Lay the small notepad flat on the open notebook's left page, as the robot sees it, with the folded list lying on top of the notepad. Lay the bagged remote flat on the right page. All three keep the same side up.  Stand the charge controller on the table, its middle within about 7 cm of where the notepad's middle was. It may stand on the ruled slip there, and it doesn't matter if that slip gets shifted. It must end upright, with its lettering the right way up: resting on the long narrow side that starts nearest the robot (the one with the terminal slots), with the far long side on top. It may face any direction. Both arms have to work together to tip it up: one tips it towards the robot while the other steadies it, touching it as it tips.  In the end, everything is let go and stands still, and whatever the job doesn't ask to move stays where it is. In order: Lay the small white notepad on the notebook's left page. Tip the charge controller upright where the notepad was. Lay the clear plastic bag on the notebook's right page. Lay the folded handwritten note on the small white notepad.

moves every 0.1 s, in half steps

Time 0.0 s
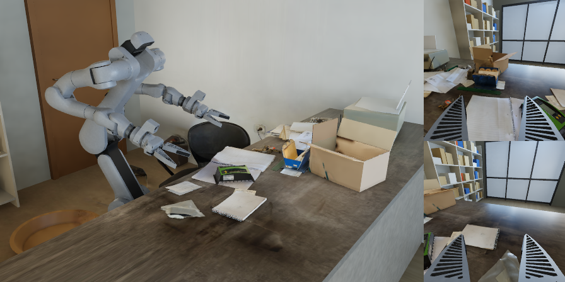C520 R469660632586536464462499407119e327608710 L516656757588535468465502406120e364608814

R506502498 L514506491499500503500
R512506498503498501500 L530510483498500507500
R526512495508498504500 L565516461496502512500
R538512493512496504500 L593520445493502515500
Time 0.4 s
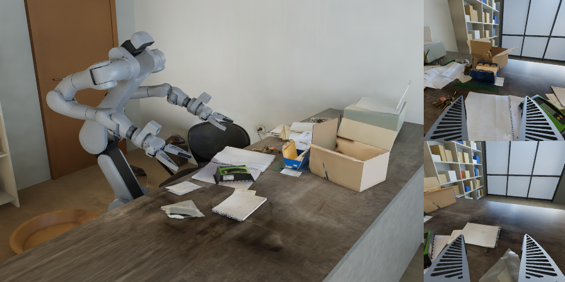C520 R472663632586539467463502407119e330615707 L523662752585542468465498406120e374622811

R554514491515494505500 L609518426490502519500
R566518489517492506500 L614516416490502521500
R576518487519492506500e601636422 L594516395492506520500
R579518484519492506500e620626415 L570514378491508516500
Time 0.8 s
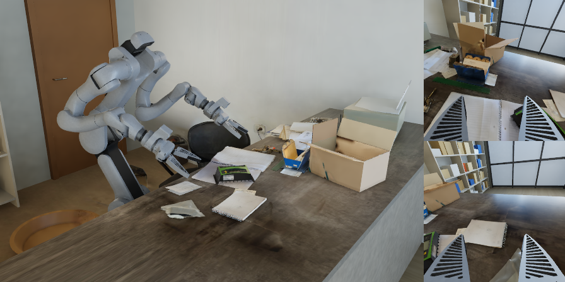C520 R483669630584549477467512406119e345637696 L541668735576553463464488408120e409651798

R580522481517492506500 L535516368493510515500
R583520482519492506500 L509518367495510515500
R579518484519494506500 L492520369497510514500
R577520484519494506500 L490522374499510515500e601504484
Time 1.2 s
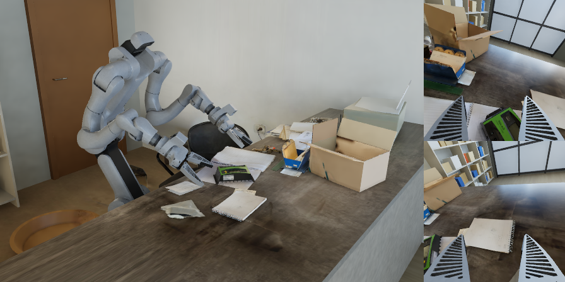C520 R497675627582556488470523407119e370653682 L541673708568558456459480411120e427656787

R557516488518506504500e578524439 L490524374501510515500e590502461
R538512486514518503500e547510472 L493522371499510513500
R525516487513524506500 L489518366497510514500
R528516494514522503500 L487516366495510515500
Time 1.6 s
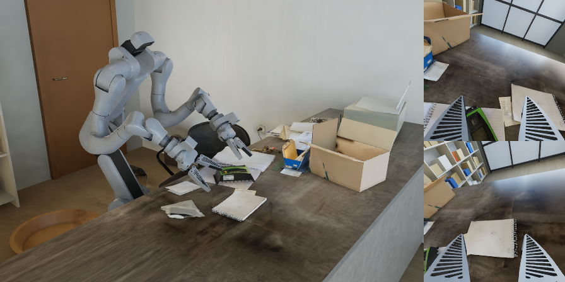C520 R504679625578560485459531415119e382656678 L538678682558565450455475414120e440656776

R527516499515520501500 L487518366497510514500e553486429
R525516504515520501500 L488520368497508514500e558480438
R522512507513516501500e535498521 L489516372496508512500
R522508507511512500500e522498509 L489516376496508512500
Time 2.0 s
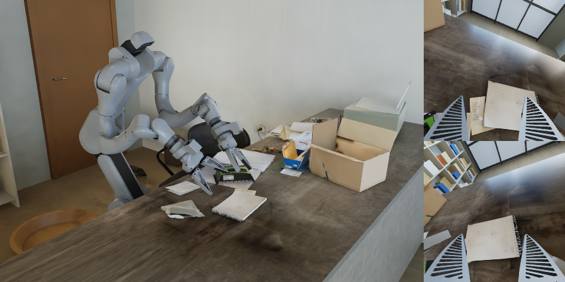C520 R507683625575563480448538424119e390656685 L534683656548569446452469418120e450652763

R514504497506508500500 L492510409497506510500
R511500502504506500500 L497504439498504505500
R507498502 L502498470e526492497
R506498504e488502485 L502498489e519496506
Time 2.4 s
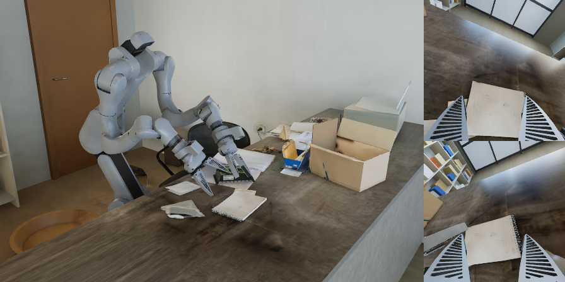C520 R509683625574564479445540427119e392655686 L533684645544570444451466420120e455650758

R503498503e482504481 L508500504
R497504499
R499504503
hold
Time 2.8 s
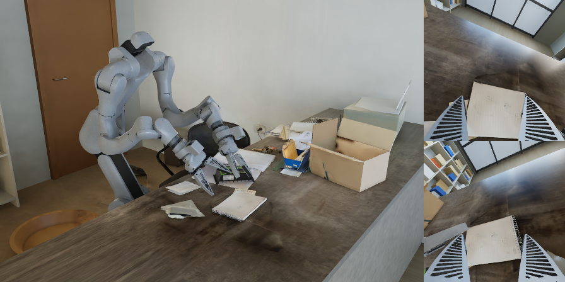C520 R509683624574564479445540427119e391656684 L533684646544570444451466420120e456649759

hold
hold
hold
hold
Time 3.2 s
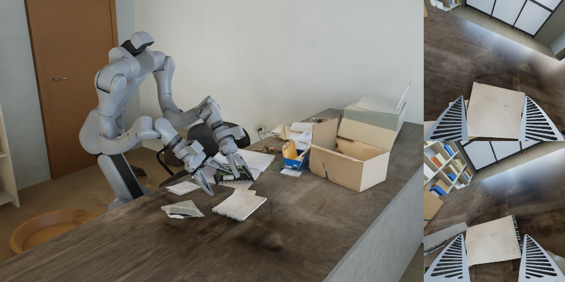C520 R509683625574564479445539427119e390656684 L533684646544570444451466420120e456649759

hold
hold
R499504496500500500492 L503504503500500500492
R500510494500500500492 L508510505500500500492
R496522484500500500471e458504460 L517520511500500500472
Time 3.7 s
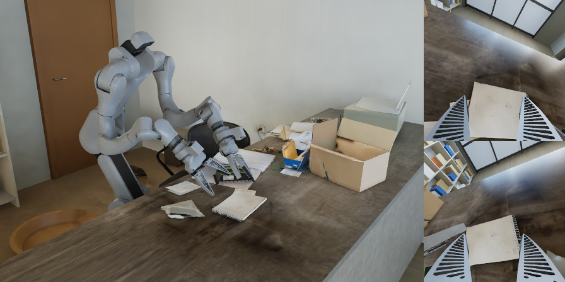C520 R509684624574564480445540427103e389656682 L534686646544570444451466420104e457649760

R495532474500500500476e443502449 L523528517500500500476
R497544469498500501473 L531538514500500500474e533496537
R508546476498498501487 L534544507500498500488e538492535
R520550480499500503493 L537548495502498499494
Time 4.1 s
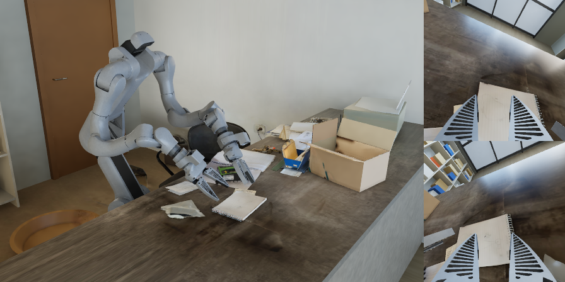C520 R510693620574564480445540426068e381656675 L539693647544570444452465420069e462649765

R530550483 L534548483
R529542485e496500478 L527548486
R519540487e489498481 L517548494
R509532488 L508538499
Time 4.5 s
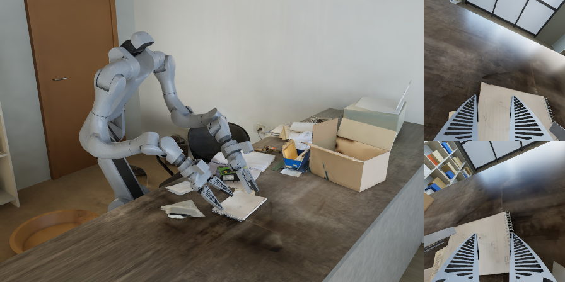C520 R515702618574564480445540427068e381656672 L543702645544570444452465419070e466647765

R500528494 L504526500
R499516496 L503514501
R499510496 L503510501
R499504496 L501506502
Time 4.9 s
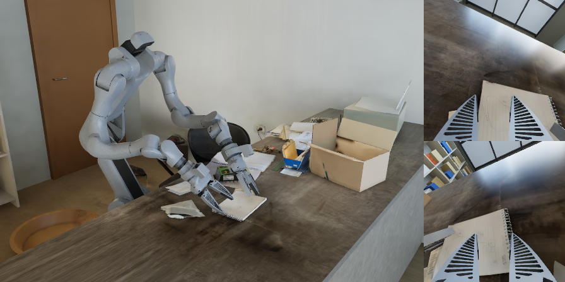C520 R515705618574564480445540427068e380656671 L543705645544570444452466419070e466647766

hold
hold
hold
hold
hold
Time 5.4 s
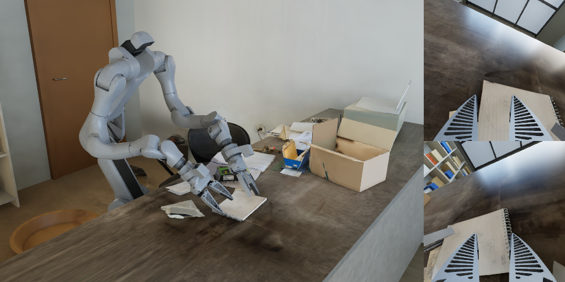C520 R515705618574564480445540427068e380656671 L544706645544570444452466419070e466647766

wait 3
R503498501 L499498496
R505498502 L495498493499502498500
R510498511 L490498484
R515498518 L486500480
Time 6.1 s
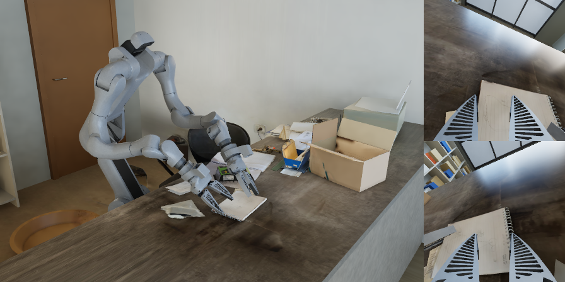C520 R515706619573565479445539426069e380656672 L543705643545569444451467419071e466647765

R518494519 L482500475
R522490524 L476498470
R520476527 L474484471
R521462528502496495500 L473470472497504503500
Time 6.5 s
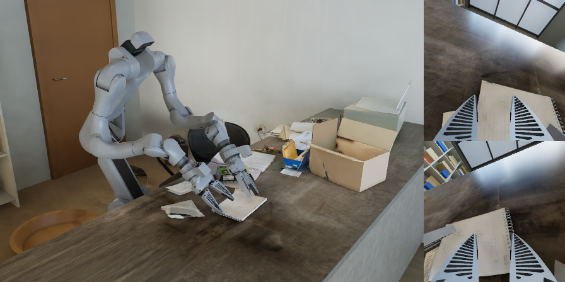C520 R515705618572566476442536427071e382656673 L543704642547570446453469418072e465647763

R522438530504494494500 L475446473495506504500
R519422529506494493500 L473428474495506504500
R521414528506494493500 L473422474495506504500
R521416528504494494500 L473424472495506504500
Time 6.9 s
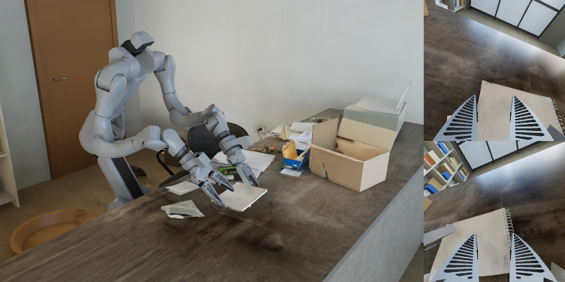C520 R515693618572566476442537427071e387656674 L543693642548570447453469417072e465646760

R521432528504494494500 L473440472495506504500
R521448528504494494500 L473456472495508504500e510492492
R521468528504494494500e502500489 L473476474495508504500e510494498
R522476532504492492500e495500487 L477486477495508504500
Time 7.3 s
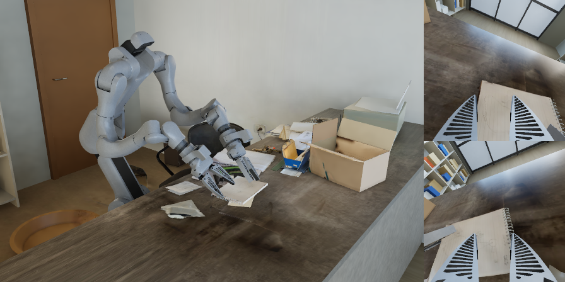C520 R516687618572565475442537428071e391657674 L543686642548570447453469417072e466645758

R518486532504492494500 L474492475495508504500
R517490534505492496500 L472494476495508504500
R516490532505492496500 L471494474495508504500
R516488532505494496500 L471492474495506504500
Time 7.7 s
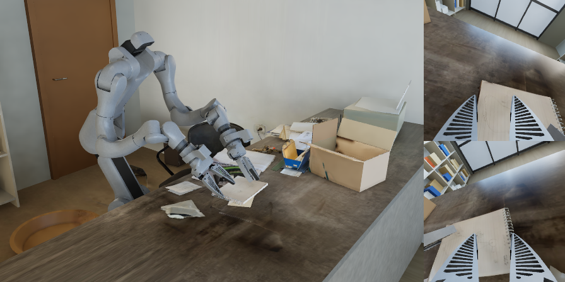C520 R516687618572565476442537427071e390657673 L543686642548570447453469417072e466645759

R517488530504494494500 L471494474495506504500
R518486532504494494500 L471494474495508504500
R518486532504492494500 L473494474495508504500
R516488532505492496500 L473494474495508504500
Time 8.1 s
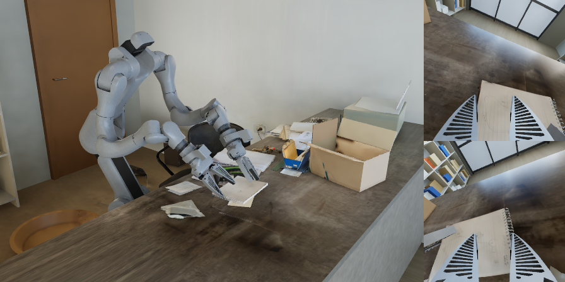C520 R516686618572565475442537427071e390657673 L543686642548570447453469417072e466645759

R516490532505492496500 L471494474495508504500
R515488531505494496500 L471496474495508504500
R517488530506494493500 L471494474495508504500
R517486530506494493500 L471494474495506504500
